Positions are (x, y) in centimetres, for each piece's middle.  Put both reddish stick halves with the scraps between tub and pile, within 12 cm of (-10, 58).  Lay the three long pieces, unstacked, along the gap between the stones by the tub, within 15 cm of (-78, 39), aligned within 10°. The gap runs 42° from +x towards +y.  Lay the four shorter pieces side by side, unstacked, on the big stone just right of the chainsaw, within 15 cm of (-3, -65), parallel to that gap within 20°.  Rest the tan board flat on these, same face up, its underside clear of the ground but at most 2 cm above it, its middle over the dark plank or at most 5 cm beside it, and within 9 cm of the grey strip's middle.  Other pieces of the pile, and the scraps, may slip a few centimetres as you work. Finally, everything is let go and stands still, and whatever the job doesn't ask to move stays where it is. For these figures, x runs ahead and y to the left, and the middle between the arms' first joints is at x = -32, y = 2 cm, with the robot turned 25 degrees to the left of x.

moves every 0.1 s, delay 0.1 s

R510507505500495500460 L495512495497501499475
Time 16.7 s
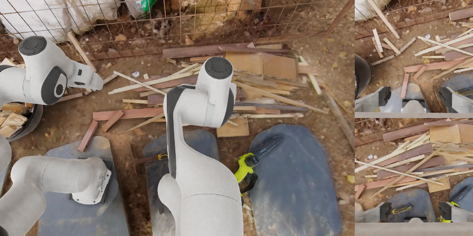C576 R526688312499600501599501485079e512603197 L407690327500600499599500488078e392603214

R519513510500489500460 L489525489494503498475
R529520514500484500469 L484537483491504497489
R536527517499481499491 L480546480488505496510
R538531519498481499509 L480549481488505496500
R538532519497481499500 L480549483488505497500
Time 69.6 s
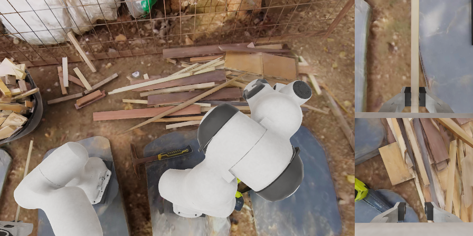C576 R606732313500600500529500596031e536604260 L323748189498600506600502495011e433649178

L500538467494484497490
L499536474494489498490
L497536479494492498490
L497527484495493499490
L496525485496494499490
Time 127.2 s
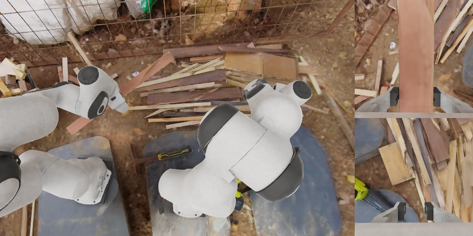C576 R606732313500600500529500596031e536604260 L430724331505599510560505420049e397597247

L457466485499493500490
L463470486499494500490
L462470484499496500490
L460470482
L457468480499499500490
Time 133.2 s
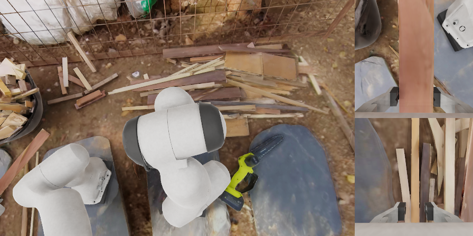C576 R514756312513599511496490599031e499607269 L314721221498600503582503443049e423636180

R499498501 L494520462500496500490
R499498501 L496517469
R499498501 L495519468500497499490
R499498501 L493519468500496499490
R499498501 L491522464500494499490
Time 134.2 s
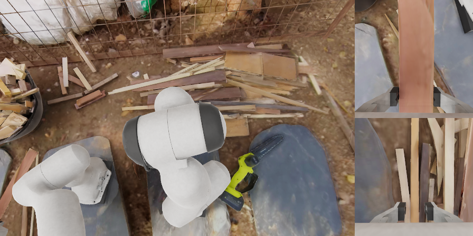C576 R514756312513599511496489599031e499607269 L308734194497600502592504462049e419639177

L491520473500490498490
L490521472500487498490
L489524469500485498490
R500500498 L487526467500484498490
R500500498 L487527466500483498490
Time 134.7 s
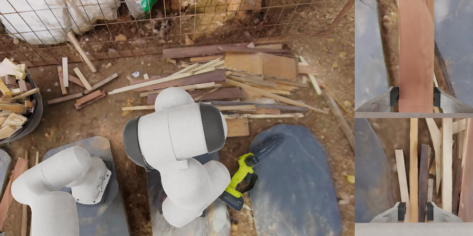C576 R514755313513599511496489599031e500607268 L305742180498600500598502479049e414641174

R500501498 L486527468501483499490
R500500498 L486530471502484499490
L486533474502484499490
L486535478503486499490
L488541488504490500490
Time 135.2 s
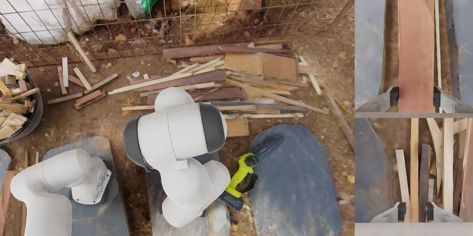C576 R514756312513599511496490599031e500607268 L301751165500600496600500502049e406644171

L490544497505493501490
L492544504506496501490
L494534509506498501490
L494529511506499501490
L494525511505500501490
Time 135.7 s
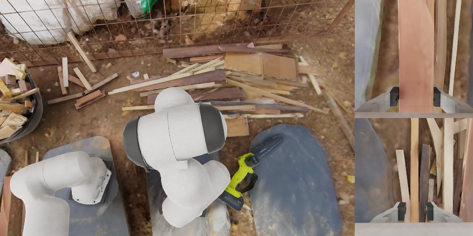C576 R514756312513599511496490599031e500607268 L300762159501600496599499510049e401651168

L495523511505500501490
L496522512504501501490
L496520512504501501490
L496519512504501501490
L496519512505500501490
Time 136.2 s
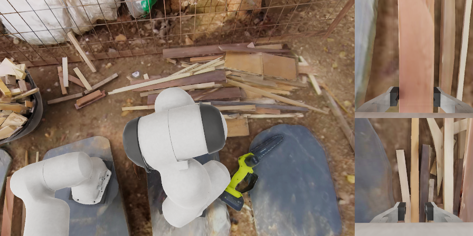C576 R514755312513599511496490599031e500607268 L299767159501600496599500510049e400655167

L496519512505500500490
L496519512504500500490
L496517513504501500490
L496514513504501501490
L496512513504501501490
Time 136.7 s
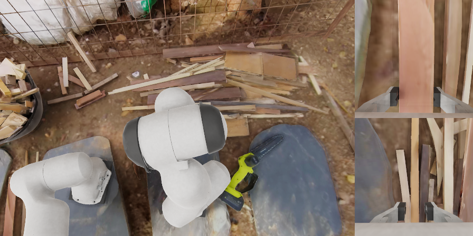C576 R514755312513599511496490599031e500607268 L299770159501600496599500511049e399657166

L496510513504500501490
L497510512504500500490
L497510512505500500490
L497509511504501500490
L498507508503501500490
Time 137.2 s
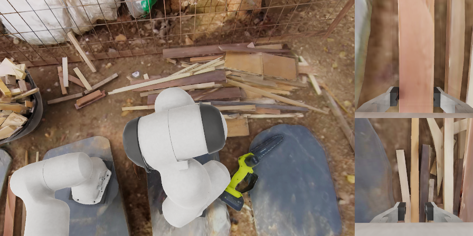C576 R514755312513599511496490599031e500607268 L299771161500600498599500511049e399658166

L500504504
hold
L502499498
L502497497
L502497498
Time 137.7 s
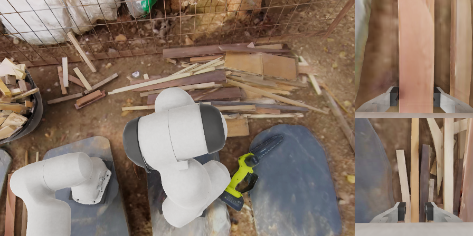C576 R514755312513599511496490599031e500607268 L298774163500600500599500511049e399662165

L501497499
L501497499
L501497499
L501497499
L502497499
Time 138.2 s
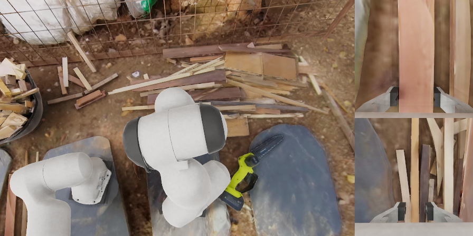C576 R514755312513599511496490599031e500607268 L298773162500600500600500510049e399661165

L502498499
L502498499
L502498499
L502498500500499500514
L502499500500499500511
L502499501500499500511
L501499502
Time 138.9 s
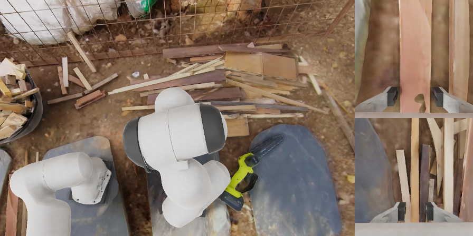C576 R514755312513599511496490599031e500607268 L298773162500600499600500510058e400661165

L501500502
L501500503
L501500503
R502511502 L501485503
R503521503 L501470502
R503521503 L501470501
R505526504 L504463505
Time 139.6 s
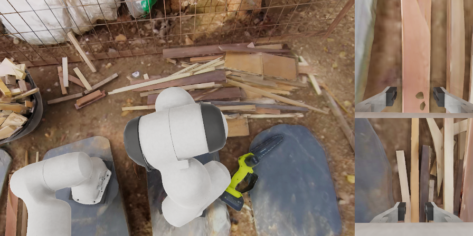C576 R514756312512599511496489599031e500607269 L297769162499600499600501510060e401659165

R505528505 L506460510
R504530507499500499500 L507456514501501498500
R502527506 L507466512
R502526506 L509467516
R501525505 L510468521
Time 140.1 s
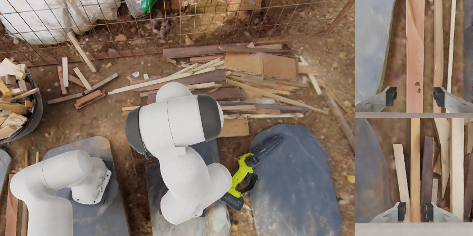C576 R515761312513599511496490599031e499612275 L298755165499600499600501510060e405651168

R500525504 L510464526502501499500
R499522503 L508472520
R499519503 L509470521
R498516502 L510469522501500498500
R497514502 L510464526
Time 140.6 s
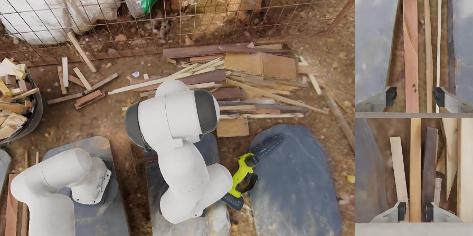C576 R516764313514599511495490599031e498615280 L301744173499600499600501507060e410644172

R497513502 L507471520
R497513502 L507469520
R498512502 L507471519500499499500
R500510501 L507470520
R500507501 L506472518e509480516
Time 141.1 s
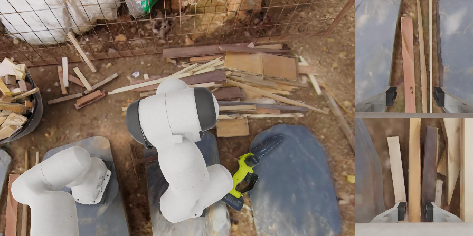C576 R515766313512599511496490599031e498617282 L303734182500600500600500505060e414638176

R500503500 L505478513e507483513
L504482509
R499498499 L503485507
R499498499 L501486506
R499498499 L500486505
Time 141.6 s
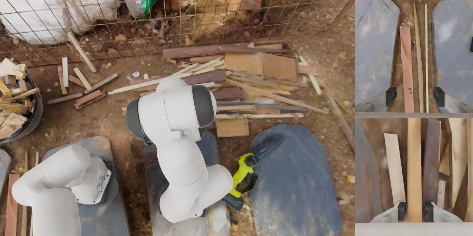C576 R515768314513599510497490599031e497619284 L305727187500600499600500504060e417633180

R499498499 L500486505
R499498499 L500487504501498500500
R499498499 L500487504
R500498499 L499488503
R499498499 L499490502
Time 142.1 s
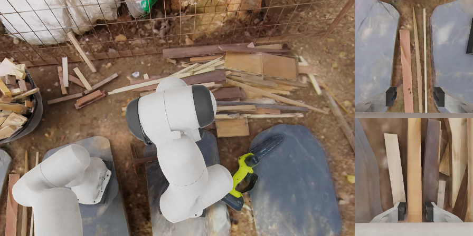C576 R515768314513599510497490599031e497619284 L306724190501600499600499504060e418632181

R499498499 L498492500
R500498499 L498493499
R500498499 L498494498
R500498499 L497494498
R500498499 L497494498
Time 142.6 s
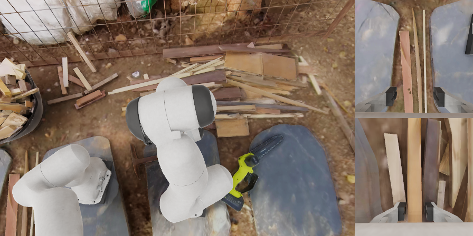C576 R515768314513599510497490599031e497619284 L306723191501600499600499504060e419632181

R500498499 L497494498
R500498499 L497496497
R500498499 L497497497
R500498499 L498499497
R500498499 L498500498
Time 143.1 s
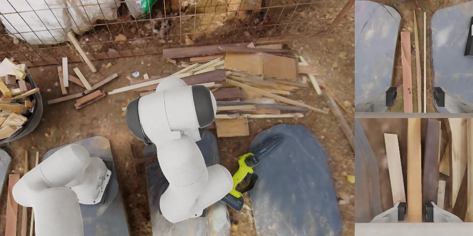C576 R515768314513599510497490599031e497619284 L306722190500600500600500506060e419632182

hold
hold
hold
hold
hold
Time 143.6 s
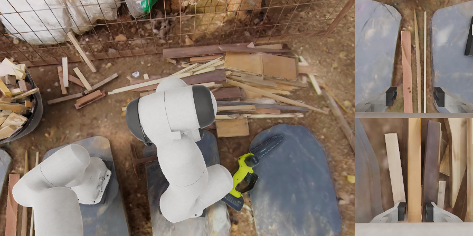C576 R515768313513599510497490599031e497618283 L306722190501600500600499506060e419631182

hold
hold
hold
hold
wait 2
R500500501500500500469
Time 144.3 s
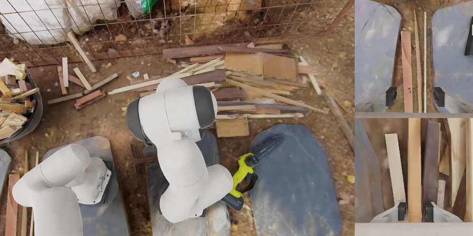C576 R515768313513599510497490599031e497618283 L306722190501600500600499506060e418631182

R500500501500500500469
R500500501500500500480
R500501501501500500479
R500501501501500500479
R500488502
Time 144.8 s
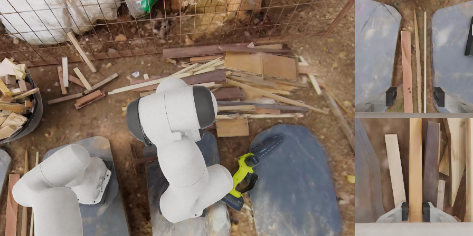C576 R515768313513599510497490599021e497617282 L306722190501600500600499506060e418631182

R500476502
R499464504
R498455505
R497463502
R497475499
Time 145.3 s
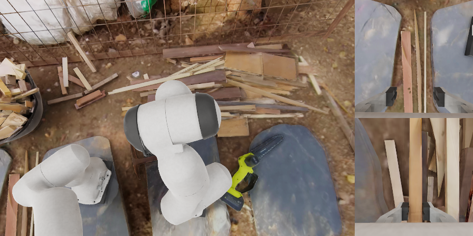C576 R516760316514598511498489599021e498612276 L306722190501600500600499506060e418631182

R499488496
R502497496
R504501497
R504501499
R504501500
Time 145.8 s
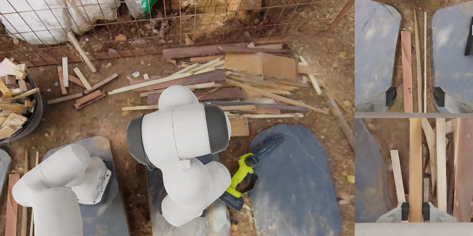C576 R514755315512599511498489599021e501607269 L306722190501600500600499506060e418631182

R503501501
R502501501
hold
hold
hold
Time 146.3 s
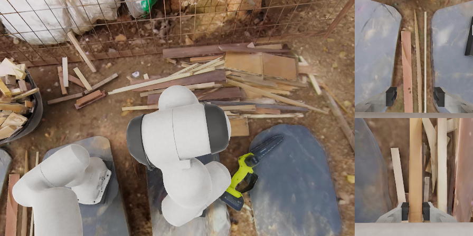C576 R515755315513599511497489599021e502607269 L306722190501600500600499506060e418631182

R514495501500501500490 L505496513500502501519
R527489500499502501490 L509492526500504501519
R530488500 L511491529500505500511
R536485497499504502490 L515488537500505500500
R538482495499504503490 L519487539500505500500
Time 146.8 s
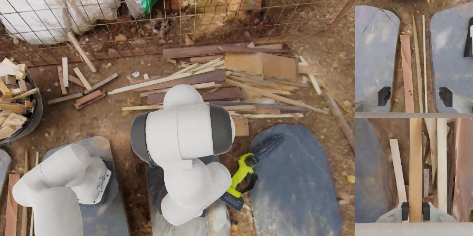C576 R522754315514599510499490599021e504606269 L306720195500600500600500502078e419631182

R540480492499505503490 L523486542500505500500
R531482492499503504490 L521488535500503500500
R531482490500504504490 L522487536500503500500
R532483489500504504490 L522486538500504500500
R538484487500505504490 L522484542501505500500
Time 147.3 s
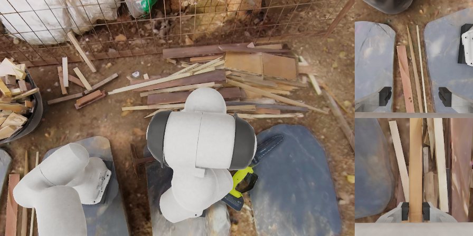C576 R537750314513599508506491599021e513603265 L310717209500600499600500495077e422629185

R531486489500503503490 L519486535501504500500
R532486488500504503490 L519485536501504500500
R533487487500504503490 L520484537501504500500
R537487485500505504490 L521483541501504501500
R531488487500504503490 L519485535501503501500
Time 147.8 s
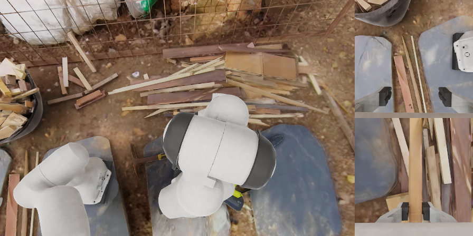C576 R551747309512599506512492599021e521601260 L314713223501600499599499487077e423628186

R533488488500505503490 L519485536501504501500
R534487489501506503490 L519484537501504501500
R538487489500506503490 L520482542501505501500
R532488492501505503490 L517484536500504501500
R534488492501505503490 L517484537500505501500
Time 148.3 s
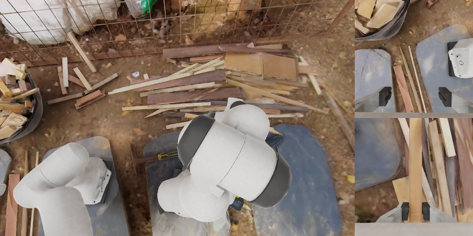C576 R566745303511599505520493598021e528600255 L319709236501600500598499481077e424629186

R535488492501506503490 L517483538500505500500e495519483
R539489490500507502490 L518482542500505500500e490518482
R533489493500506502490 L516484535500504500500
R535490491500507502490 L518484535500505501500
R537490489500508502490 L521484535501505501500
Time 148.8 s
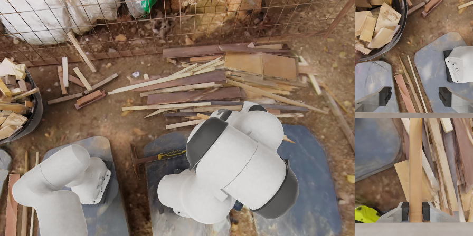C576 R579742298509599504527494596021e531600252 L323704250501600500596499473077e419630183

R541490486500509503490 L524483538501506501500
R535492488500507502490 L521486530500505501500
R537493486500508502490 L524486530500505501500
R538495483500510502490 L527487531500506501500
R542496480500512502490 L530486534500507501500e483516485
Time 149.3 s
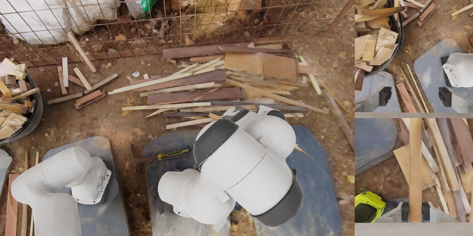C576 R592740292508600504538494592021e534600250 L328700264501600500594499466077e413630181

R537498483499510502490 L527488527499505501500e485516485
R538500481498511501490 L529488527500506501500
R539502478498513501490 L532488528500506500500
R542504475497515502490 L536487530500507501500
R535505479497511502490 L530490522500506501500
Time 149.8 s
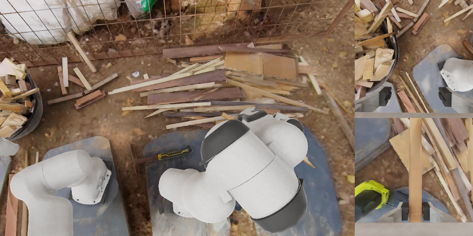C576 R604738284506600505552493585021e536600249 L336696276501600500590499457077e405630179

R535506477497512502490 L532491521499506502500
R535507475497514502490 L535491521500506501500
R536507471498516502490 L539490524500507501500e477511491
R531507477498512501490 L533492518500506501500e479512490
R532508474498512502490 L535493518500506501500
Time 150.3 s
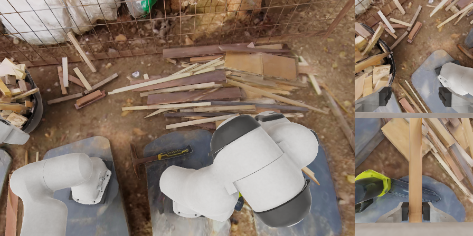C576 R614739274505600503566494575021e541602251 L347694287501600500586499448077e398629179

R532509472498513502490 L537493518500507501500
R535511469498515502490 L541492519500507501500
R531510474498512502490 L534494514500506502500
R531512473498512502490 L535495514500506502500
R531514473499512503490 L536497515500507501500
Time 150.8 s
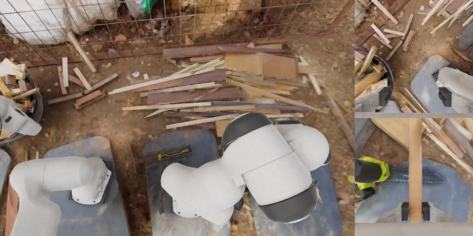C576 R624741262505600502578495563021e546604253 L359691296501600500580499440077e388628180

R534515470499513503490 L540498518500508501500e473497507
R530514474499510503490 L533499515500506501500e476497507
R531515472499510502490 L535502516499506502500
R531516471499511502490 L537503516499507502500
R532518469500512502490 L540504518499508502500
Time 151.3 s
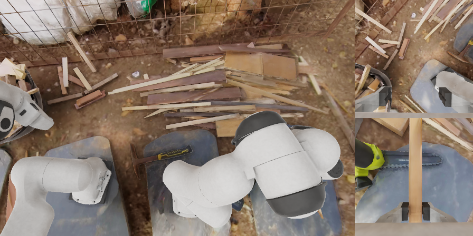C576 R633744250503600502586496550021e554608254 L372690303502600501573500432077e379627183

R528516474500509503490 L533505515498506502500
R529517472500509503490 L534507515498507502500
R530518471500509502490 L535508515498507502500
R532519468500511502490 L540508516498508502500
R528518474500508502490 L533506512498506503500
